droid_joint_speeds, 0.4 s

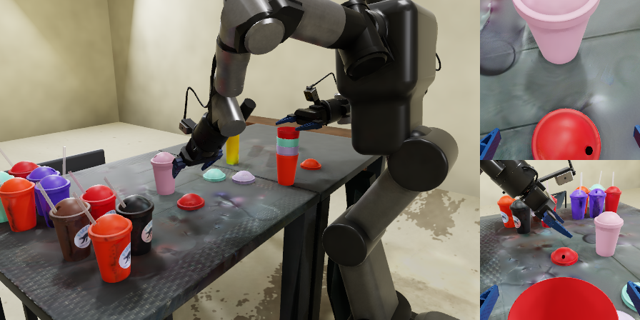R joints -5 -57 39 -122 48 -19 -9, 282 8 212, 33 93 -15, 94 -33 0, 100. L joints -65 92 -103 -114 -4 21 -15, 415 354 109, 66 -11 -74, -16 -99 1, 100. Camera -309 1040 459, 58 -75 -30, -79 -62 1

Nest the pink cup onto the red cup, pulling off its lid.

[0.00, 0.00, 0.00, 0.00, 0.00, 0.00, 0.00, 0.00, -0.06, -0.13, 0.09, 0.15, 0.17, 0.05, 0.09, 0.00]
